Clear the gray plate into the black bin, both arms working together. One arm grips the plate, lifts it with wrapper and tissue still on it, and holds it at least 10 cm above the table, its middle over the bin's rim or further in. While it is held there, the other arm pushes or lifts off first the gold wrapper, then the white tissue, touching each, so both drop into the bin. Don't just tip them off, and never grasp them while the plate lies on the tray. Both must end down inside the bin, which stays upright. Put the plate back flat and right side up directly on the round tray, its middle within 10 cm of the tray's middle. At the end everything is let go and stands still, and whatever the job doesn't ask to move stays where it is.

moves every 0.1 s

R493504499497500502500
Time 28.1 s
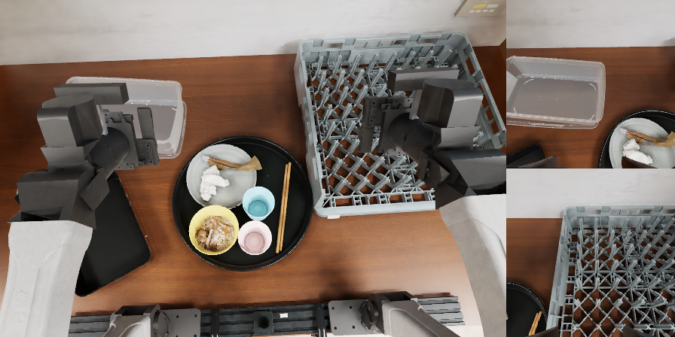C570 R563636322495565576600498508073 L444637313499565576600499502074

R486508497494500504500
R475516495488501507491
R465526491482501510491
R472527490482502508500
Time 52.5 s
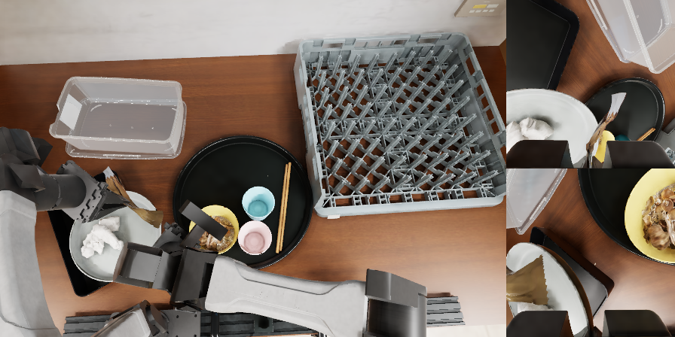C570 R448664262458582540570557457005 L438650288521592533554461575005

L490498499501502501496
L480497497500505501496
L467496496500509500496
L461497494499512500496
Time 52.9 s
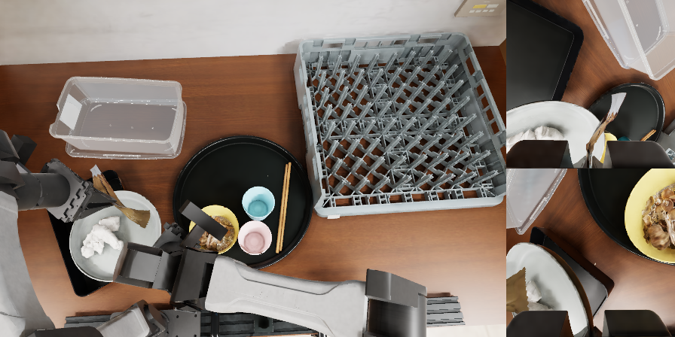C570 R448664262458582540570557457005 L430648288521592533556461573005

L465498491499514500496
L466498489500516501496
L467497488501517501496
L467498489501516502496
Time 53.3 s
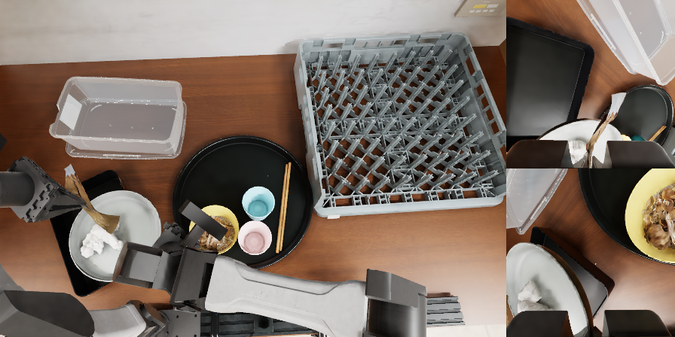C570 R448663262458582540570557457005 L416647286523592532564461566005

L465500489503516504496
L464502489504516507496
L470502491504514507496
L467503493505514508496
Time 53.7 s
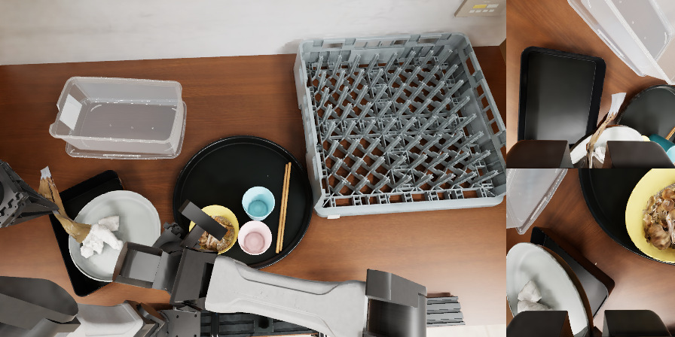C570 R448663262458582540570557457005 L405646284521592534574462556005

L463503494505515509496
L466504495505513508496
L469516495503512505496
L474527495500512502496
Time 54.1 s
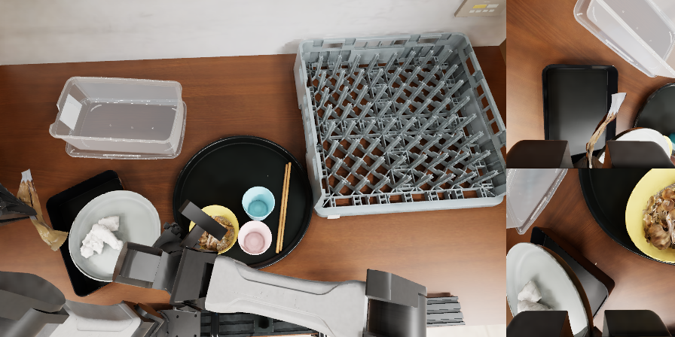C570 R448663262458582540570557457005 L395647281518591536581465547005

L477529498500511501496
L484537500497507498496
L492542501495505496496
L499545500493503494496
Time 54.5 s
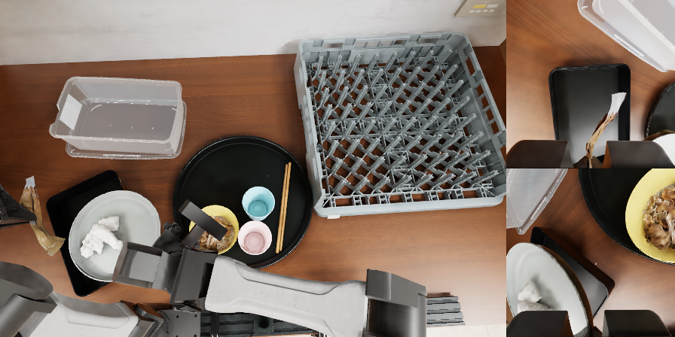C570 R448663262458582540570557457005 L390657281524592532583463541005

L502551499492502492496
L502553499491501492496
L501551499492501493496
L504551499494501496496
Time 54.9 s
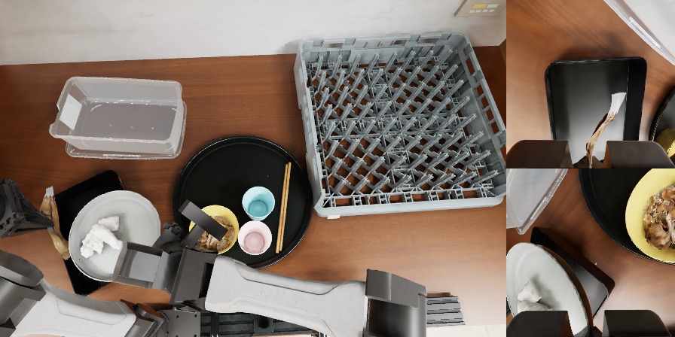C570 R448663262458582540570557457005 L391671280534591526579458544005

L508551498495501499496
L508541498497501501496
L504533501498501502496
L501527503499501503496
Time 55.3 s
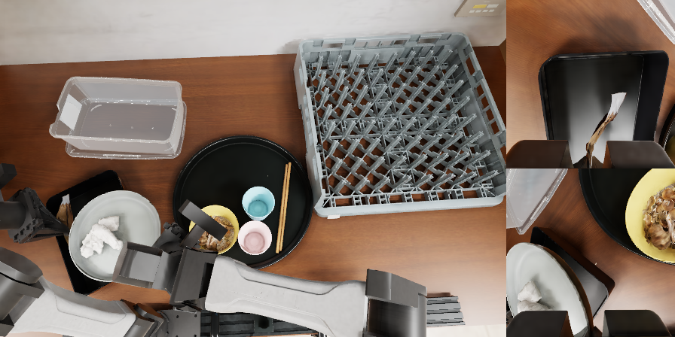C570 R448663262458582540570557457005 L393681279535590524579457544005

L500521502498500502522
L503517500497500501522
L503513500497500500520
L504511499497500500500
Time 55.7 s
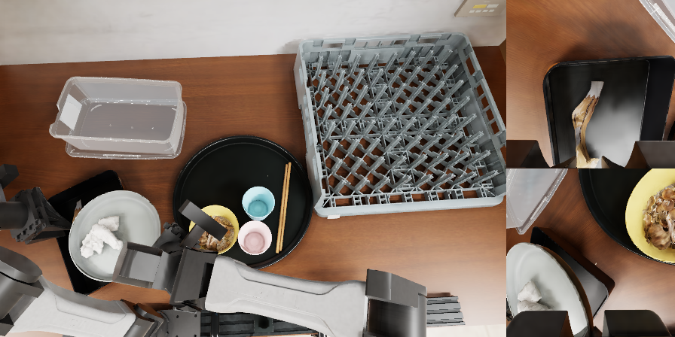C570 R448663262458582540570557457005 L392683280534591525580458543028

L505510498496500500500
L506510498496500499500
L506501498497500500500
L503492499499500501500
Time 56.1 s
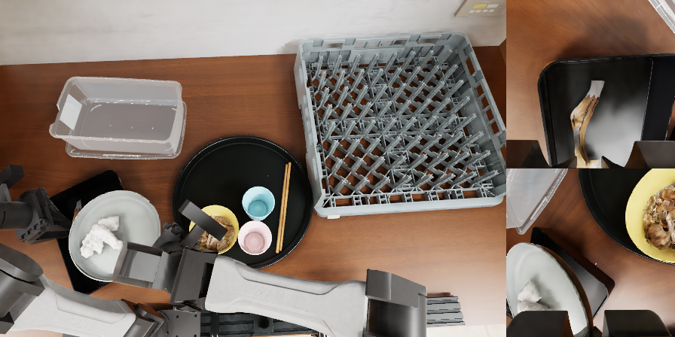C570 R448663262458582540570557457005 L394685279534591523580459544028

L501470499502500504500
L501451499505500506500
L501429501508500508500
L499414502510500511500
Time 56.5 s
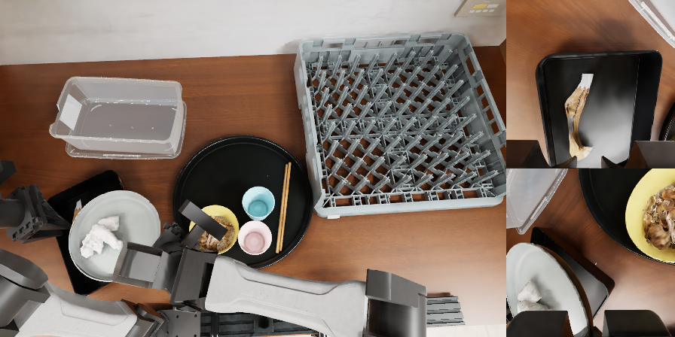C570 R448663262458582540570557457005 L394674279530592525581461543028

L508414499508498511500
L520420494504495508500
L537445487497491504513
L546467484491487502513
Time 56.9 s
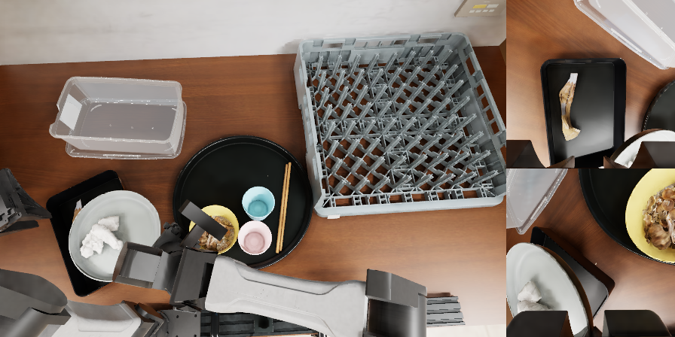C570 R448663262458582540570557457005 L398653280519593531584468545038

L539484484490488501507
L538492482488485501506
L536494482488482503509
L530494484490484503505
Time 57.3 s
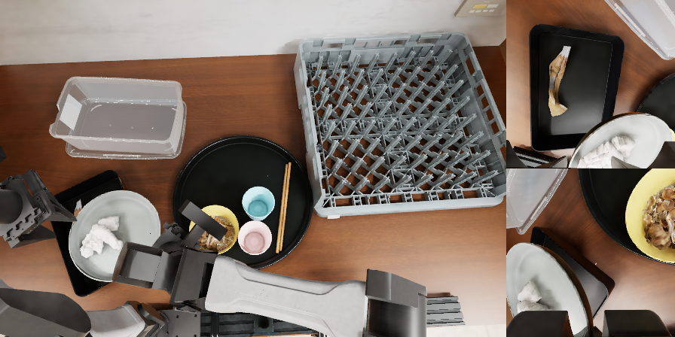C570 R448663262458582540570557457005 L411652275516597521578475558050

L532494486493484507500
L532496486494483509500
L530498486495485509500
L526496489497486510500
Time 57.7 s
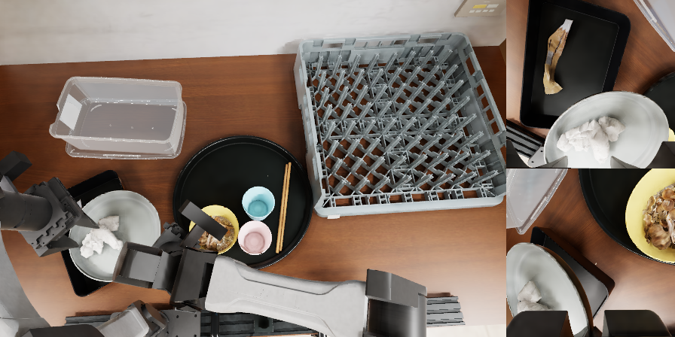C570 R448663262458582540570557457005 L421652272509599515573484567049

L520497491498486510500
L517499492498487509500
L515499493499488508500
L511499494499490507500
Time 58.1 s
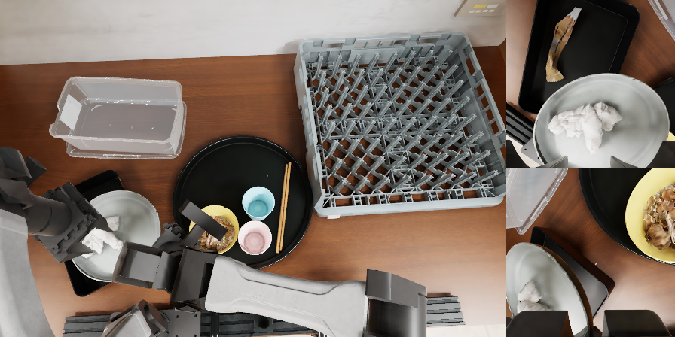C570 R448663262458582540570557457005 L428652270499599511566492574049

L506498496500492505500
L505497496501493504500
L505498495501494504500
L508498495501495504500
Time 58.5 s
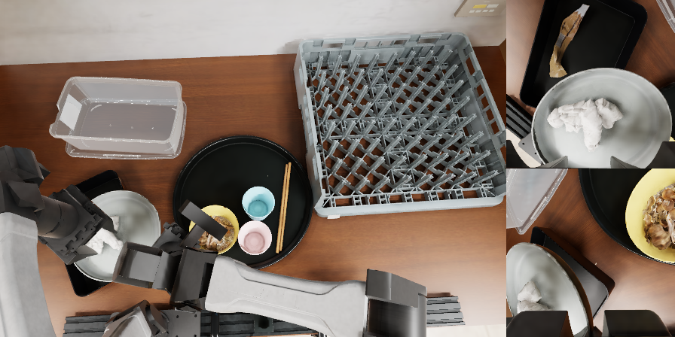C570 R448663262458582540570557457005 L430653269495599509562496578049

L509497495501496504500
L508497495500495504500
L506498494500496503500
L504498494500497502500
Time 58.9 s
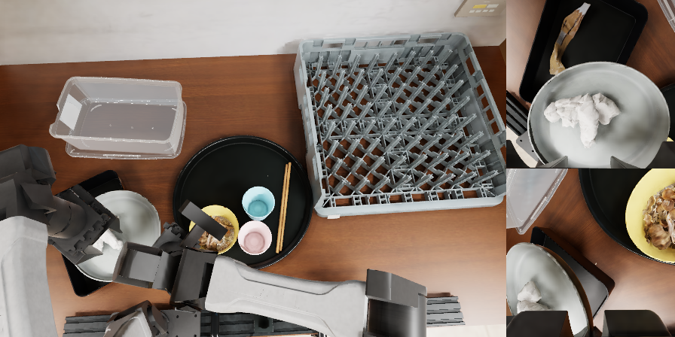C570 R448663262458582540570557457005 L432653269492599509560498580049

L502497494501497502500
L502497494
L502497494
L502497495
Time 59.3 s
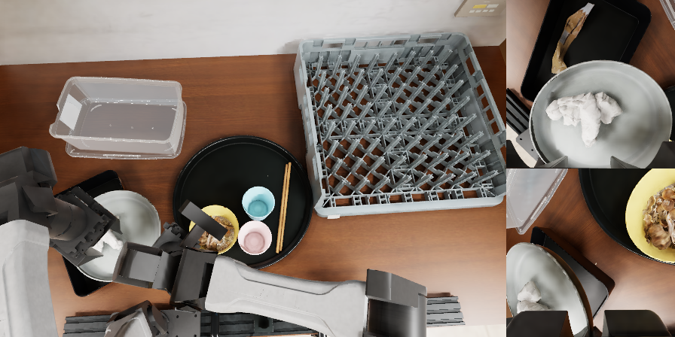C570 R448663262458582540570557457005 L432653269490599509559498581049

L501497496
L501498497
L501499498
hold
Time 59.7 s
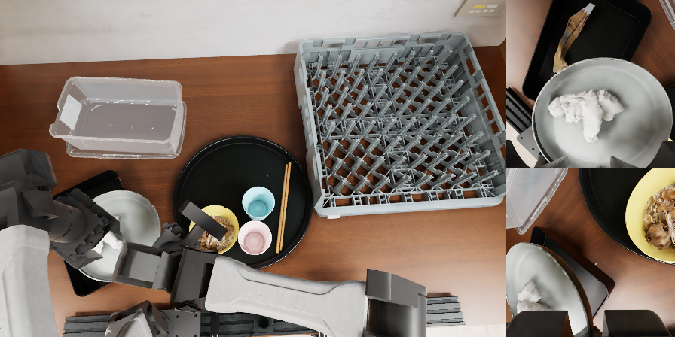C570 R448663262458582540570557457005 L433652268490599509559498581049

hold
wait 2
L500509498499501500500
L501518496
L500524497
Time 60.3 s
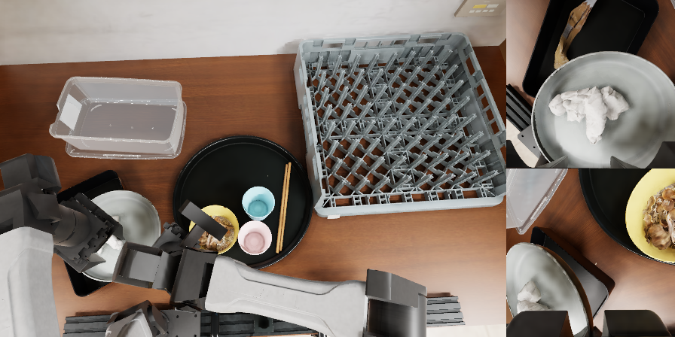C570 R448663262458582540570557457005 L434655265491599507559500581049

L498525503
L495520509503501502500
L493516511504501502500
L488510515504501502500
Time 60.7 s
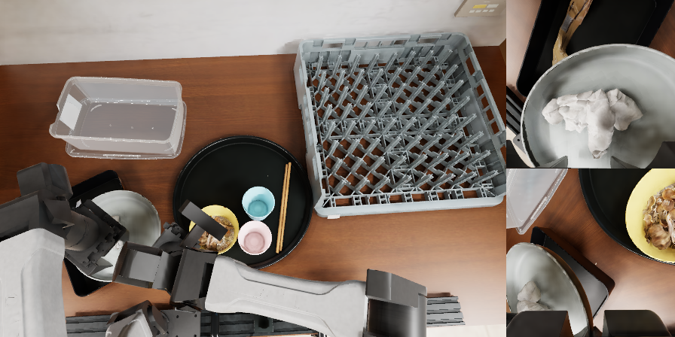C570 R448663262458582540570557457005 L434662265491599506559501581049

L483506518503500502500
L480504520
L477502520
L475498522504501502500
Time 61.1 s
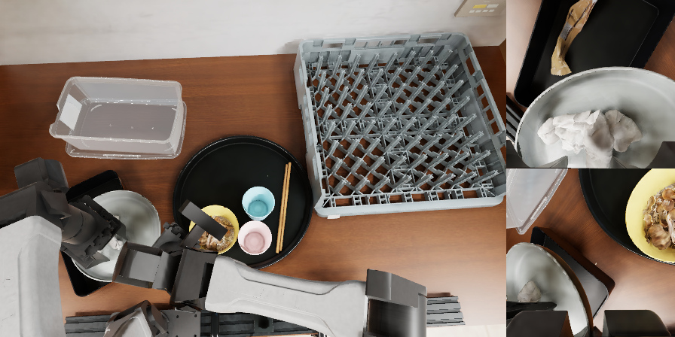C570 R448663262458582540570557457005 L431664267492600504558502581049

L474495523505502502500
L475496523504502502500
L476497522503502501500
L476498522503502501500
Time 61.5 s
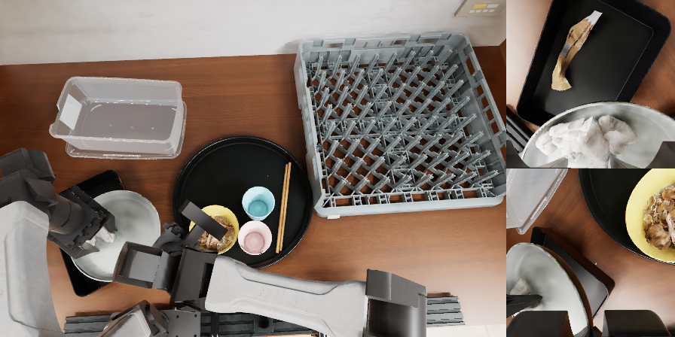C570 R448663262458582540570557457005 L424663272491599505558501581049

L476497521503502501500
L478492519503502501500
L481487518504502501500
L482483516503502500500
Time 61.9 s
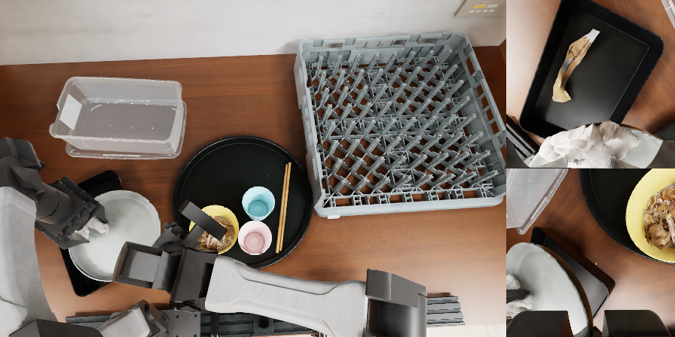C570 R448663262458581540570557457005 L420661277490599506558501581049

L483482514
L480488516
L478494516
L478495515
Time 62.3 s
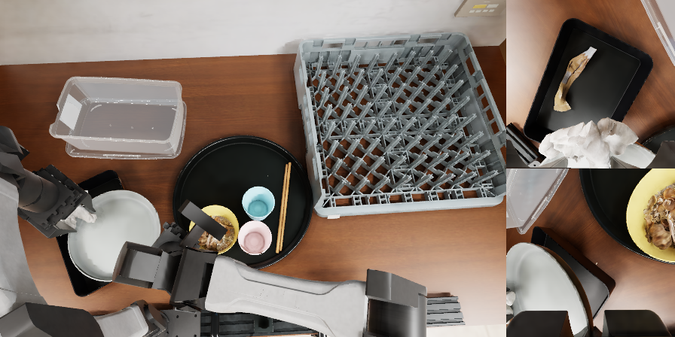C570 R448663263458581540570557457005 L414657281489599507559500581049

L478493514
L482492513
L484483511
L486476509
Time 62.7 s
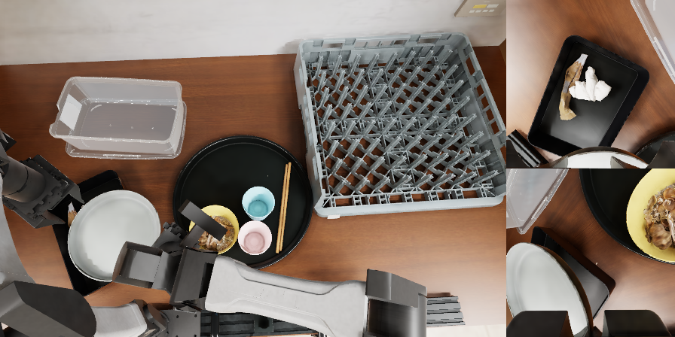C570 R448663263458581540570557457005 L409653285489599508559500581049

L489480506
L494490502
L499500497498501497500
L499503498498501497500
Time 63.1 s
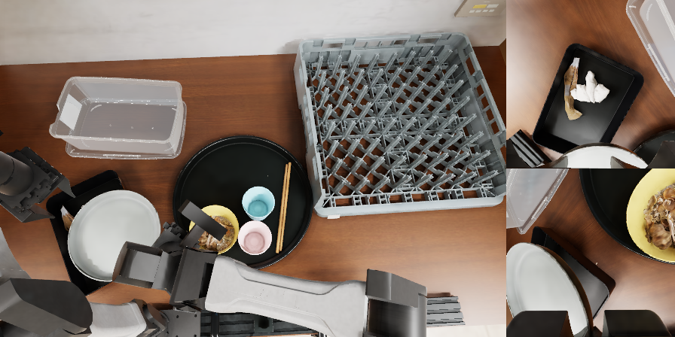C570 R448663263458581540570557457005 L407649286488599508559500581049

L497503500
L496503501
L496502502
L497500502
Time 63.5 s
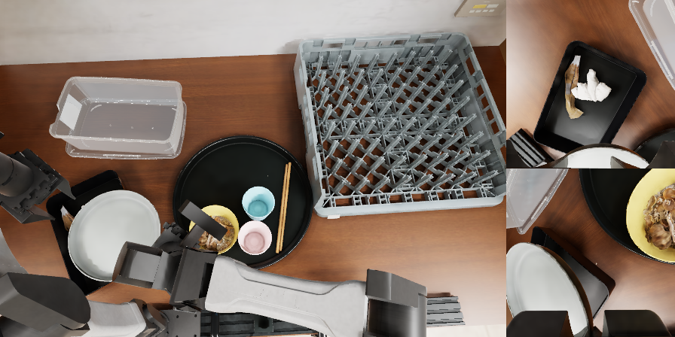C570 R448663262458581540570557457005 L407650286490599507559500581049

L499498503
L499498502
hold
hold
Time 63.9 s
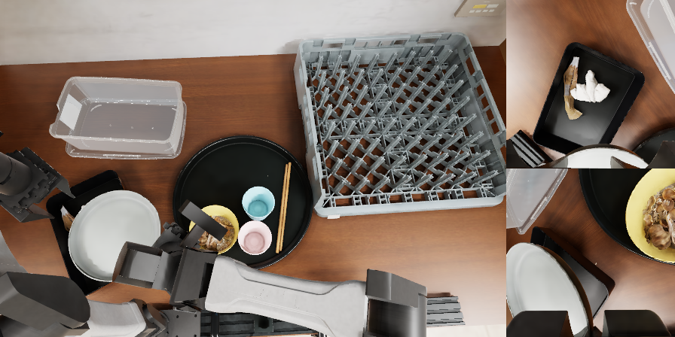C570 R448663262458582540570557457005 L407650286490599508560500580049

hold
R508500507499498499496
R515499515499496499496
R525498522499494498496
R534500530499492497496
R533502528499491497496
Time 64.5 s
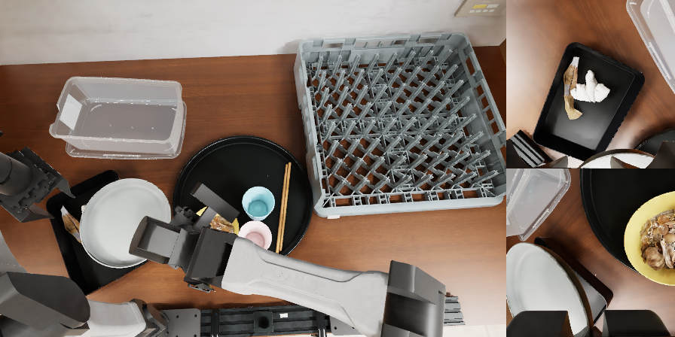C570 R455661271458582538571556458005 L407650286490599508560500580049

R532504524499490497496
R531506521499489497496
R532506521499488497496
R532505524499489498496
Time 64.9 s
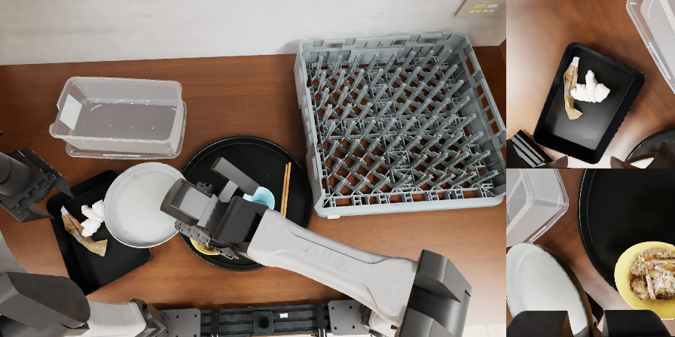C570 R465661281459584536575554462005 L407650286490599508560500580049

R533505524499490499496
R533506523499490499496
R533506522499490499496
R532506522499491500496
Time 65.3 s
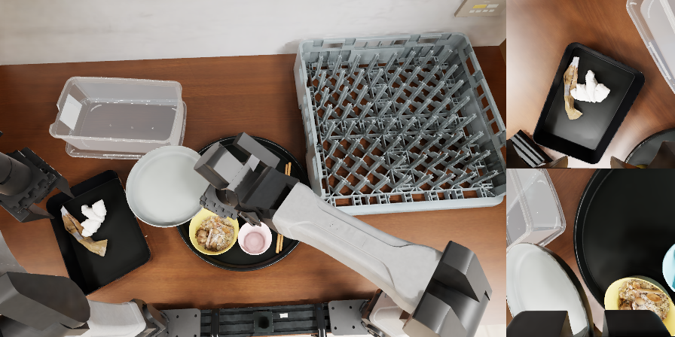C570 R476660292458584534577553464005 L407650286490599508560500580049

R532506521499491500496
R533507520499491500496
R533506521498491500496
R533507520498491499496
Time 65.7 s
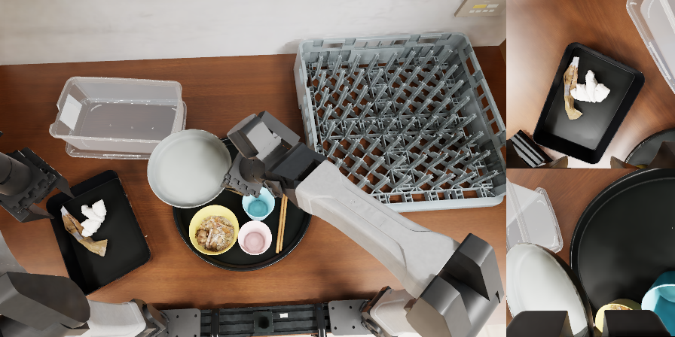C570 R487660303457584533578553467005 L407650286490599508560500580049

R533508520498490499496
R531510520498489499496
R529510522497489500496
R521523520497486500496
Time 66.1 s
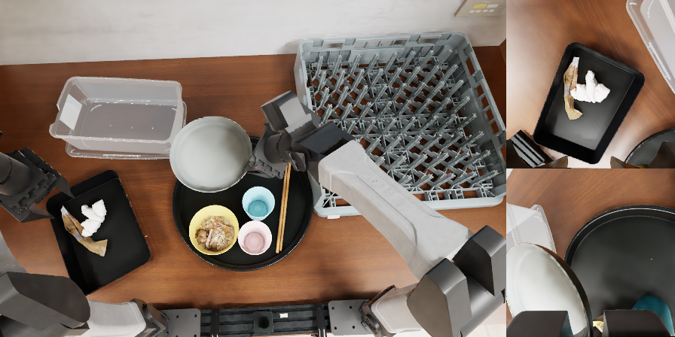C570 R497660311456584532580553470005 L407650286490599508560500580049

R515537516497483500496
R509542508496482499496
R504546506497482500496
R499547505499482502496
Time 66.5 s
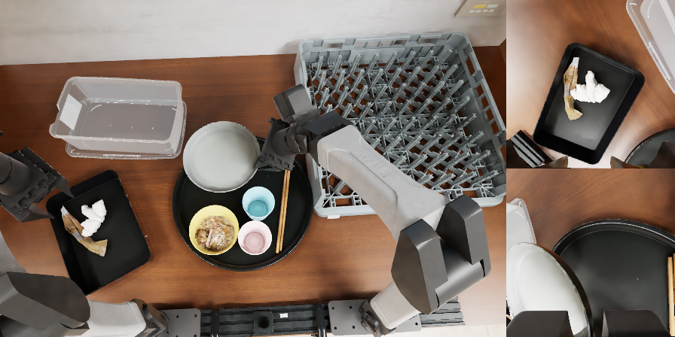C570 R502670316456586524584549478005 L407650286490599508560500580049

R497542505500484503496
R499546503499488503496
R500550499499492502496
R501551493498495502496
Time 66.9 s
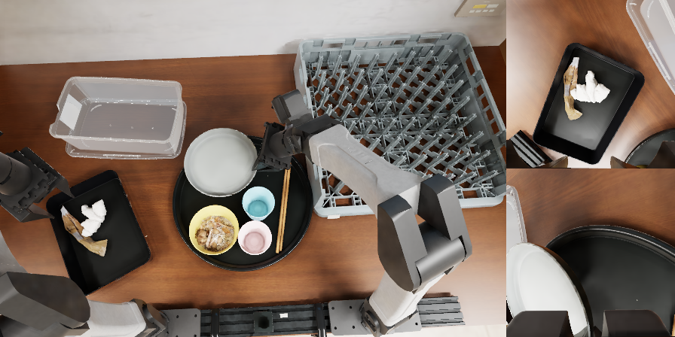C570 R502680319452585521585551489005 L407650286490599508560500580049

R501549490497496502496
R501538491498497502496
R500529494499497502496
R499522495499498503496
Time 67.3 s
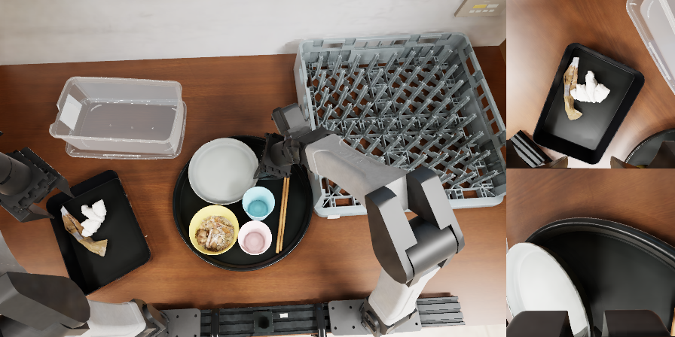C570 R503689317452586519586550489005 L407650286490599508560500580049

R499520495498498502496
R500519492497498501514
R501519491496498501513
R502518490495498501512
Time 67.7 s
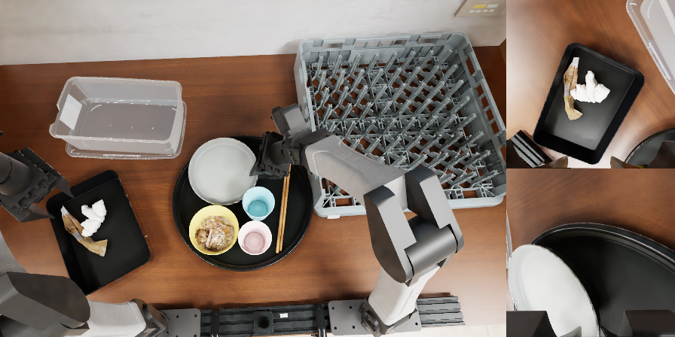C570 R502690318451584522585552491021 L407650286490599508560500580049

R503519489495498500500
R503519489494498500500
R503517490495499499500
R503511493496499499500
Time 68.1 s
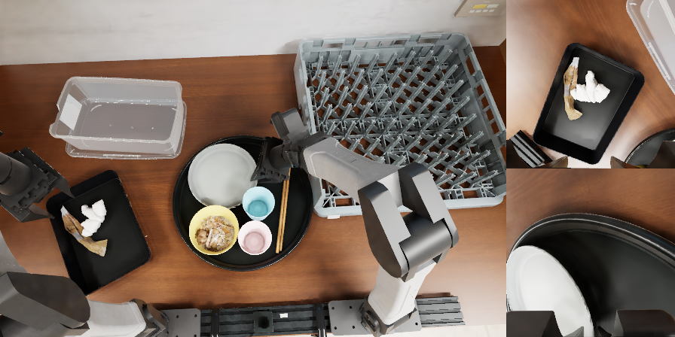C570 R502694316450585518585552490015 L407650286490599508560500580049

R502504497
R502499500500500500507
R503497500500500500507
R507491499500500500505
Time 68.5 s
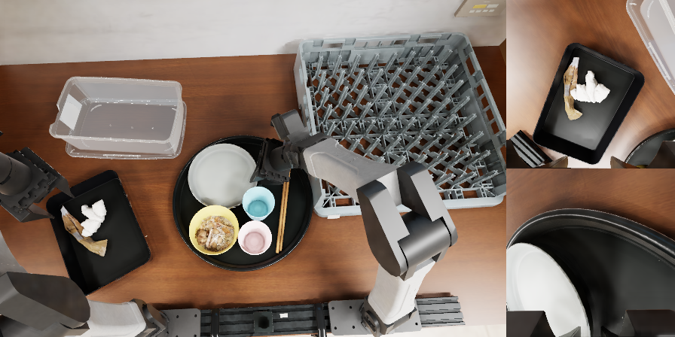C570 R502694315450585517585552490022 L407650286490599508560500580049

R511484498
R517469494500500499507
R522454491501500499507
R520440491502500500524
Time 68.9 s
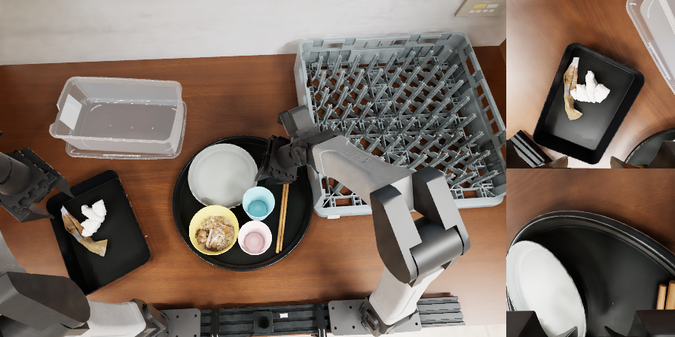C570 R507688315450585516585552490034 L407650286490599508560500580049

R517435492501500500519
R512444493500500500522
R509453494500499500508
R507468493499499499507
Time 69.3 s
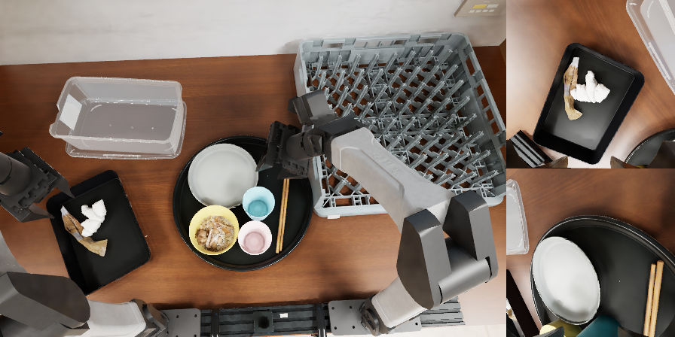C570 R510674314449584517584553490061 L407650286490599508560500580049

R505479493
R503485495
R502486498
R501485500
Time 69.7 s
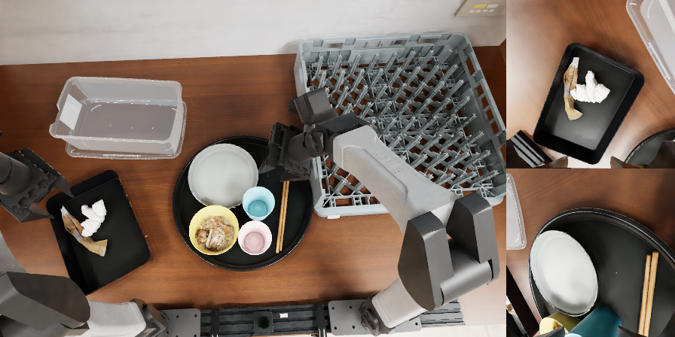C570 R511673312451586514585551489059 L407650286490599508560500580049

R500486502503501501500
R500488503503501501500
R500493502
hold
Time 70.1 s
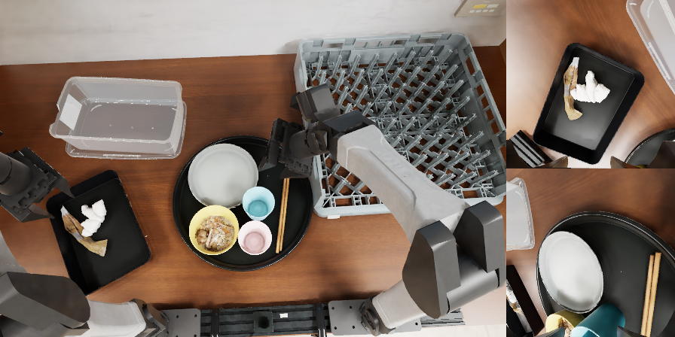C570 R511669313450585517585552491059 L407650286490599508560500580049

R501502500
R501503500
R501503500
R500503500
R500503500
R500503500
R500503500
R500503500
R500503500
R501503500
R501502500
R500503500
R501503500
R500502500
R500502500
R500502500
R500502500
hold
R500502499
R500502499
R500502499
hold
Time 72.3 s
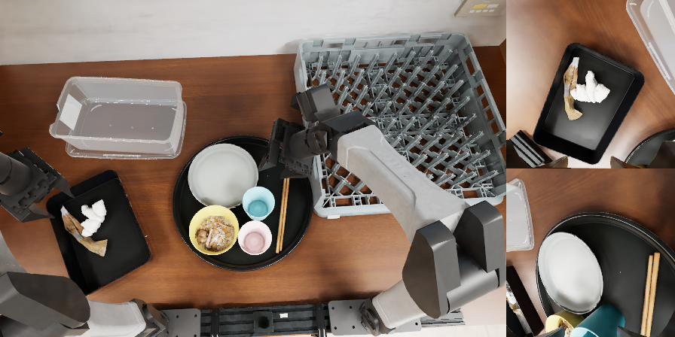C570 R511669313450585517585552490059 L407650286490599508560500580049

hold
hold
hold
hold
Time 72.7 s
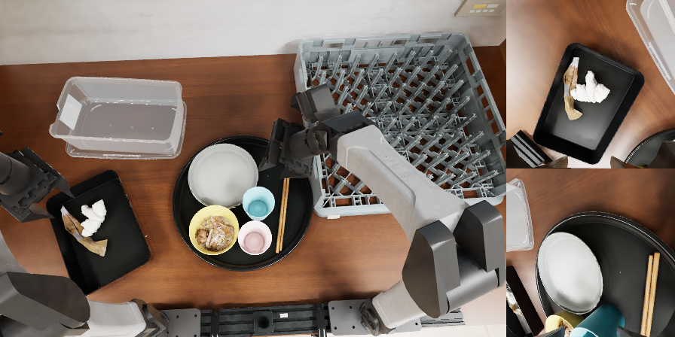C570 R511669313450585517585552490059 L407650286490599508560500580049

done
